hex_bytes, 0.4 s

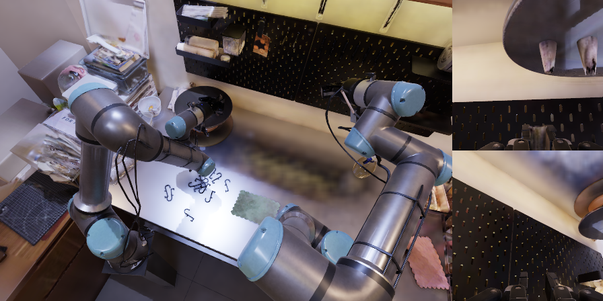R 341 583 653, -25 57 78, -95 0 -30, 22. L -25 810 823, 54 29 79, -82 0 57, 18. Camera 1038, 0 83 56, 100 0 0

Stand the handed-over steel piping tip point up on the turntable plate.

800800800800800800BE0966B2764F68C7F378BFFF
